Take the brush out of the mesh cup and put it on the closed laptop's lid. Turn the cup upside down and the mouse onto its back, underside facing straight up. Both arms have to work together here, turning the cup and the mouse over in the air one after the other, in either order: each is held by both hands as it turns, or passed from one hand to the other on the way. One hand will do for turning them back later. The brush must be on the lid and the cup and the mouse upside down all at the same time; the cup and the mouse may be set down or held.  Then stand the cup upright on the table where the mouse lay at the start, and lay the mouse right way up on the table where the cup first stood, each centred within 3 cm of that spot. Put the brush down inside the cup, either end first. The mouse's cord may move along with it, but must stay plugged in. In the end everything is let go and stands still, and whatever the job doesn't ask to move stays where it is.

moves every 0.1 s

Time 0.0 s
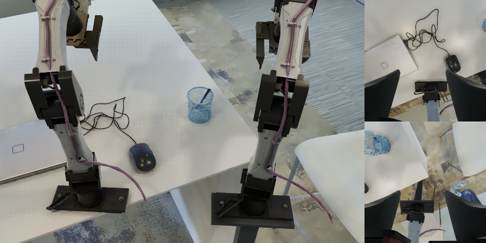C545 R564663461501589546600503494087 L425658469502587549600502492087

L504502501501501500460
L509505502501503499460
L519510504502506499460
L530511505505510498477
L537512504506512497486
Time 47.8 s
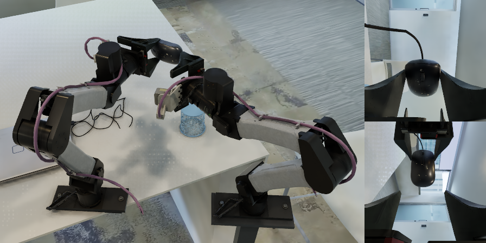C545 R498664469437503577499400503086 L479668490543504590502400503063

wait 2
R496500505499501500500
R493500511
R487501522499502500500
R482497530499503500500
R481491534
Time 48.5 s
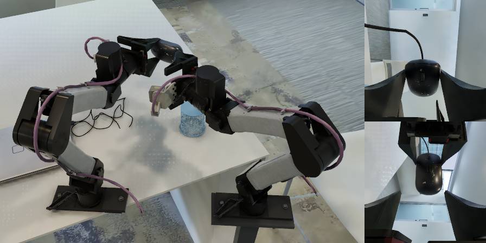C545 R494667476438505578497400505086 L479668490543503590502400503063

R482488534
R486489527
R488490519
R491490510
R493490506
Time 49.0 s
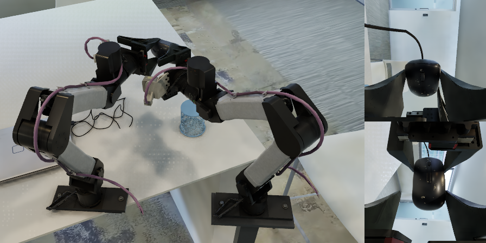C545 R491667484440506579497400505086 L479668490543503590502400503063

R495489504
R495489504
R495490504
R496490504
R497493503501499502460
R498496502500500501460
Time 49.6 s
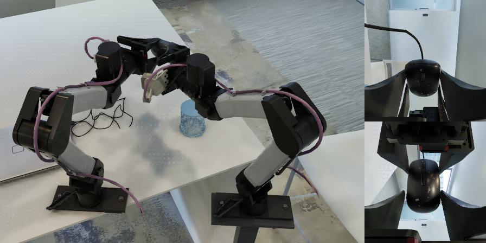C545 R490665485439504579498400503066 L479668490542503590502400503063

R498499501499500501460
R499500501499500501460
R499500500499500501460
R499500500499500501460
L500499500500500500524
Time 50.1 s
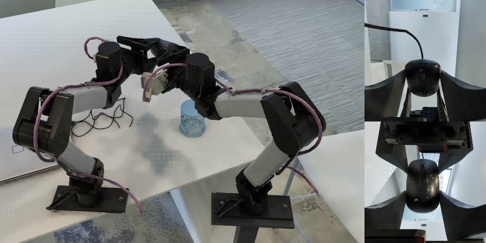C545 R490664485439504579498400503062 L478668490542503591502400503063

L500499500500500500524
L500499500500500500521
hold
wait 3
L498499496
L496500492
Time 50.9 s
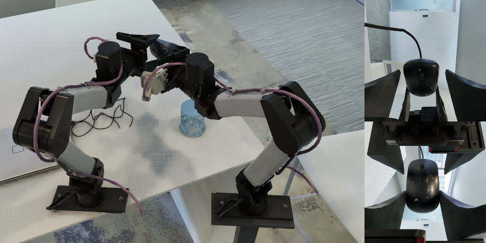C545 R490665485439504579500400505062 L478668490542503591502400502086

R503494505503500498490 L489500481
R506489510504499498490 L484502473
R511480519506499498490 L483509470498501502500
R513477526508498497490 L484515474497502504500
R511478526508497496490 L488518479496502504500
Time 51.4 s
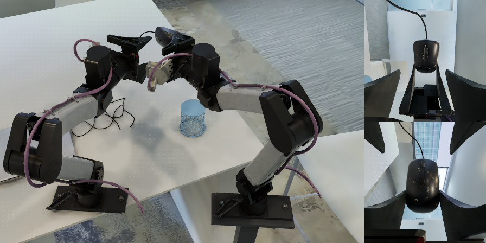C545 R493659491440500580499400499062 L474664481542501591502400500086

R507477525509495496490 L494520484496504508500
R504472525510494497490 L498522488496505511500
R503469525511494497490 L499523490496506514500
R499466524513494498490 L500519491498507515500
R495465523515493498490 L501512492500508516500
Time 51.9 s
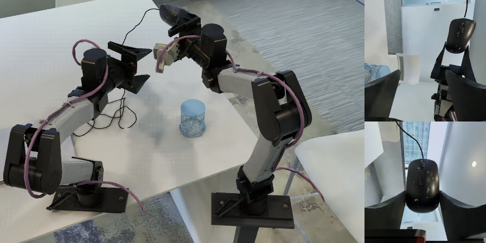C545 R497645503437490577497401484062 L472672476546515587516402508086

R493466523516493498490 L502507493501508516500
R493467523516493498490 L503507493501509518500
R493467523517493497490 L503509494501509519500
R494472520516494497490 L502509496501508517500
R496472520518494497490 L503512495500509519500
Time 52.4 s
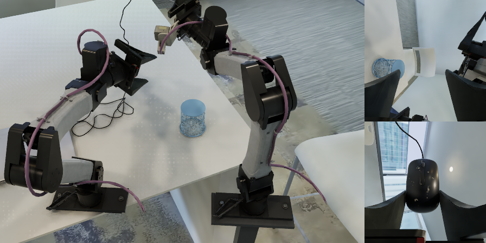C545 R494631512432475569498407464062 L473674474550526582535407508086

R497472522520494496490 L504515494499510521500
R499482517514496496490 L503511496501508517500
R500485516515496495490 L504511496502509518500
R500481516519496494490 L504515494500510520500
R504481519522497493490 L504517494499510523500
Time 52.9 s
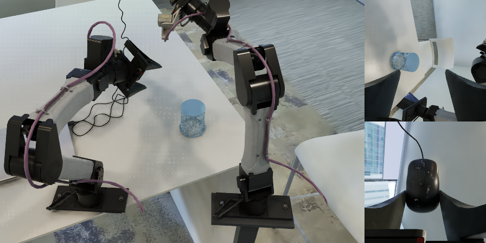C545 R494617520427459554499421438062 L474679471552543574559419506086

R506488519522497492490 L502517495499510525500
R506495517522498491490 L502517497500510526500
R507499515522498491490 L501518498501509526500
R508504513522499490490 L506521498501509527500
R509508512522499490490 L510523498500509527500
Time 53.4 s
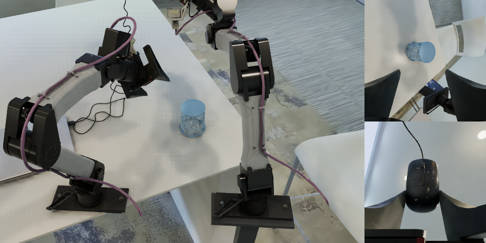C545 R497611525421450536495447416062 L478684467548562563581441497086

R511513511522500489490 L516525498500508527500
R512518510521501489490 L519526498500507527500
R513524509520502488490 L520527498500506527500
R513527508520503488490 L519526500500505527500
R513529507519503489490 L518526500500505526500
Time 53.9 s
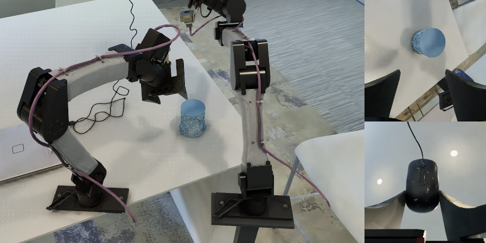C545 R501615526415452522489475404062 L489692464536576553593466486086

R512528507516503490490 L516523501501504523500
R510525506512503493490 L510518502501503519500
R508519505508502495490 L507514503502502516500
R506514505505502497490 L505512503502501514500
R506511506503502499490 L505512501501502512500
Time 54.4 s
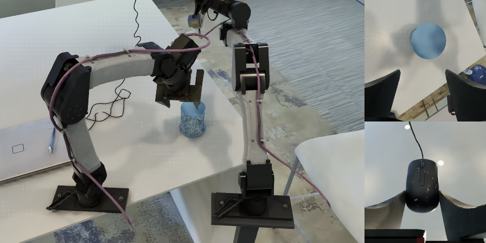C545 R503621526410459514487495401062 L498698463522584550597488478086

R507510506502502500490 L502512501501501511500
R508510507501503501490 L501510501501501510500
R508511508500503501490 L500509501501500509500
R508509508500503502490 L500509502500500509500
R507509508499502502490 L500510501500501509500
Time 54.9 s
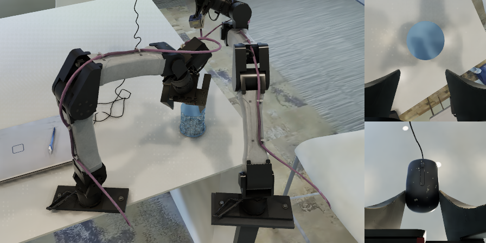C545 R503622525409460513487498401062 L501700462516586549597496475086

R507509509499502502490 L501510501500501509500
R507508509499502502490 L499508500501501507500
R506507507498502502490 L497506501501500505500
R505502504499502502490 L495505502501499505500
R503499501 L495505502501499504500
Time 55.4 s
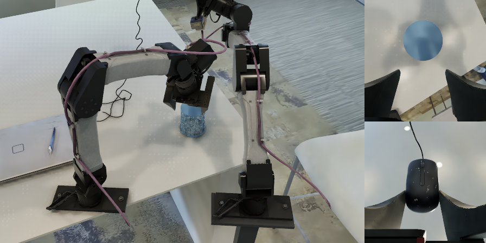C545 R504625527409460514486497401062 L502701462514586548596499474086

R502499502 L495505502501499504500
R501500501 L495506501500499504500
L496506501500500504500
L497505501
R500497498 L498502500
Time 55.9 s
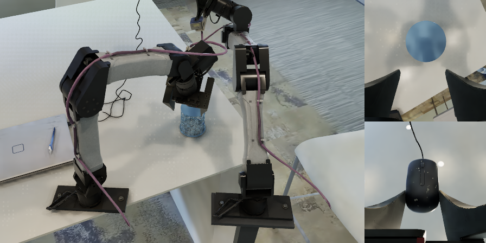C545 R505625528410459516484496401062 L501702463511587549597502474086

R500496498
R500496498
R500496498
R500496498
R500496498
R500496498
R500496498
R500496498
R500496498
R500497498
R500497498
R500497498
R500497498
R500497498
R500497498
R500497498
R500498499
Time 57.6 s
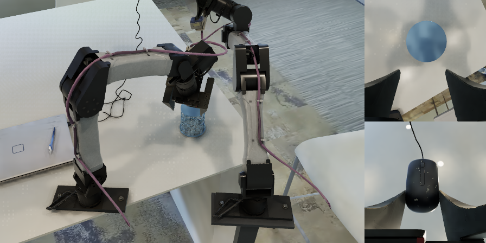C545 R505625528410459516484496401062 L501702463511587549597503474086

hold
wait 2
R500501501498500501490 L503505504
R501502502497499501490 L505510509
R502504504491499501490 L509520517
R503507506487499502490 L512528523
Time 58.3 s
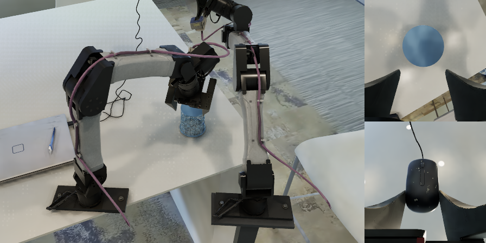C545 R505625527410459516485493401062 L503706465511586550596503473086

R505508508481498503490 L509532526
R507509511477498504490 L506531527
R508512513474498505490 L504523522
R508513513473498506490 L503518516
R508514513472497506490 L503510511
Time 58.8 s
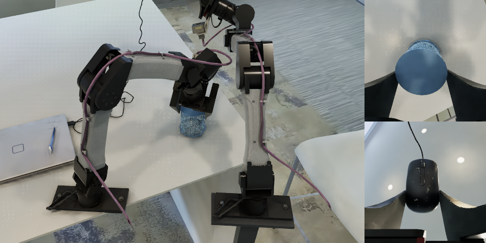C545 R507627531411462525487467406062 L505715472510587549596504473086

R508513513472497506490 L502505508
R508513513472497505490 L502503507
R508514512472497505490 L502502506
R508514511473497505490 L502502506
R507515511473497506490 L502502507
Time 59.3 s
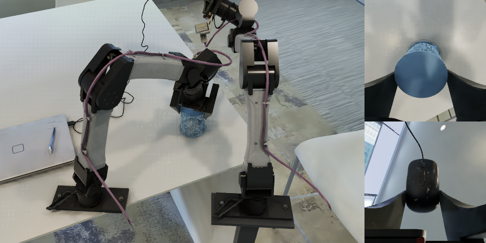C545 R510631537412469536493433426062 L505717473510587549596504473086

R507516511472497506490 L501501505500500499460
R506517512472497505490 L502500504500500499460
R506517511472497505490 L502498502500500499460
R506516509473497505490 L502498502500500499460
R506517508473497505490 L502492502500500499460
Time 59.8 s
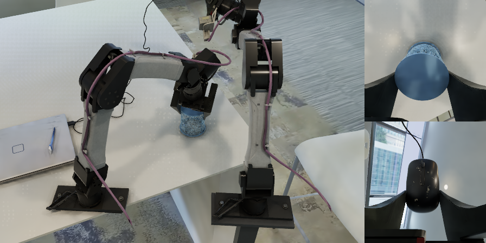C545 R513636543413479544499410455062 L505717474510587548596503473080

R506517508473496505490 L502486501
R505517507473496505490 L500472501501500497490
R504514505474496505490 L498461501501499496490
R501507495477495505490 L491455500502497489490
R499500486479495505490 L487451501504495482490
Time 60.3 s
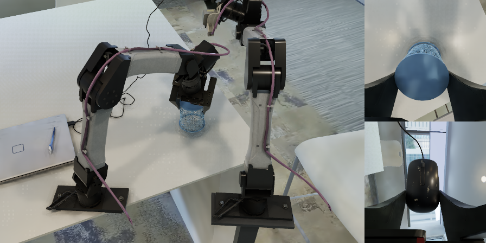C545 R517646547414492550505400494062 L504710474513587547597499474080

R496501473479496506490 L481452498504494476490
R494508465477496506490 L477461493502493474490
R493520461475497507490 L476471488499494475490
R492527461473498507490 L477475486497494475490
R492525473479498505490 L486482486497496481490
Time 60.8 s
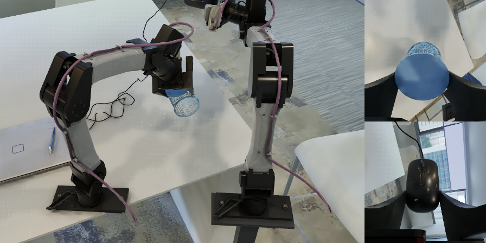C545 R517648533414500552513403522062 L494697476533577554594470484080

R492524473480498506490 L487481487498497480490
R491526469478498506490 L486479487498496478490
R491525474480498505490 L487483487498497483490
R490521471481498506490 L488479487499497480490
R489524467478498506490 L487478487499497478490
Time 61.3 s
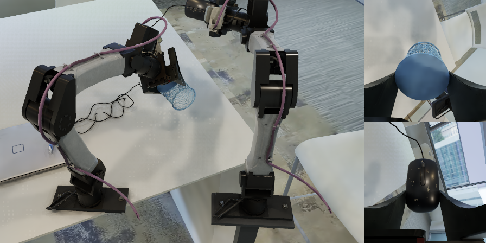C545 R518653522416507554519411542062 L488691475547567557586449489080

R489525473480497505490 L488484487497497482490
R488522471480497506490 L489480486498497480490
R488526466477497507490 L488479486498497477490
R487525472481497506490 L489484486498498482490
R487525471480497506490 L489481486498498480490
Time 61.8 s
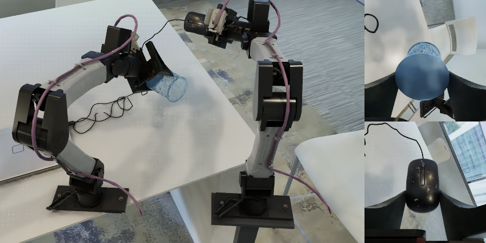C545 R517659510417515553525424560062 L481684474557554562572431495080

R488531468476497507490 L487479486498498477490
R489529475480497506490 L490485486497499482490
R490532479481497507490 L492483485497500481490
R491541478478498507490 L490481485498499478490
R491540480479497506490 L490485486498499481490
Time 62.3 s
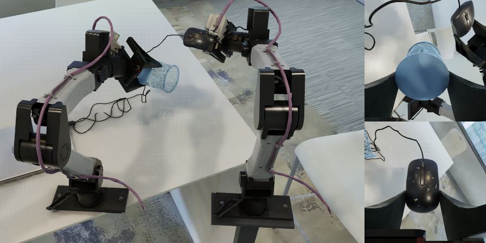C545 R517669501417522551531441575062 L474678474563539567554416498080

R492543483479498506490 L492484484497500481490
R494544485480498507490 L492484485497500480490
R494548485479498507490 L490485486497499481490
R494550486478498507490 L491484485496499480490
R496553488478499507490 L490484485496500479490
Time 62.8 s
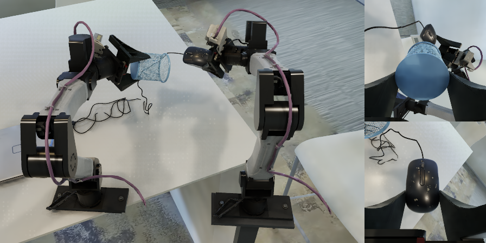C545 R517680496417527549534456583062 L469672474566525571536407499080

R497556489477499508490 L490485486496500480490
R498561488476499508490 L491487485495500480490
R498560487476499508490 L491487485495500480490
R497556487477499508490 L491488486495500481490
R496555487479498508490 L494491488494501484490
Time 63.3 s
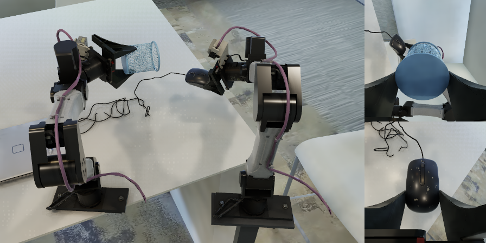C545 R519700493418535545541480589062 L462664472565507575513401497080

R495556487480498508490 L497495489494501486490
R494555486481498508490 L499497490495501489490
R494552485484498508490 L500499490496501492490
R493547486486497508490 L502501492496501495490
R493542486487497508490 L502502492497502497490
